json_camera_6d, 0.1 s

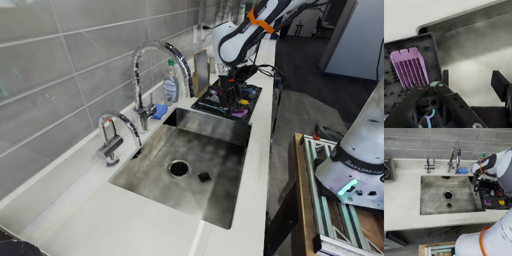R 181 -86 848, 22 85 48, -62 50 -60, 58. Camera 688, 5 -80 -60
{"arm": {"position": [0.181, -0.086, 0.848], "rotation": [0.754, 0.168, -0.635, -0.619, 0.503, -0.603], "gripper": 0.058}}

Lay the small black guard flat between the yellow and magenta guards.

{"arm": {"position": [0.155, -0.044, 0.831], "rotation": [0.656, 0.300, -0.693, -0.739, 0.443, -0.508], "gripper": 0.063}}
